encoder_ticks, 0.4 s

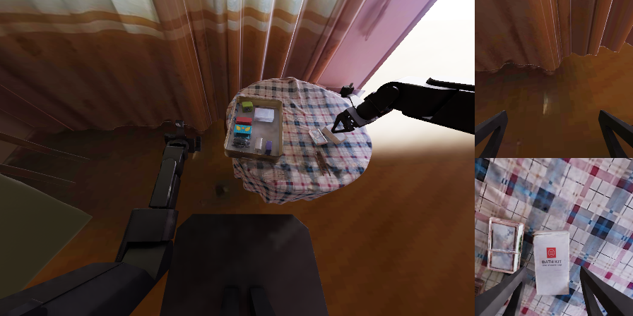R joints -76 64 94 -94 -85 -7 61, 562 -357 47, 19 9 -98, 41 -91 -1, 58. L joints 7 -8 -1 87 1 1 -34, 616 265 -82, 86 8 -51, 1 -99 -14, 99. Torso joints 240. Base. Camera 219 28 418, 50 0 -87, 0 -100 0
1185,2775,3122,976,1083,1966,2744,58,2124,1952,2036,3033,2054,2058,1659,99,240,0,0,2048

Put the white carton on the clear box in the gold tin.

1195,2775,3126,983,1087,1969,2729,59,2124,1952,2036,3033,2054,2058,1659,99,240,0,0,2048
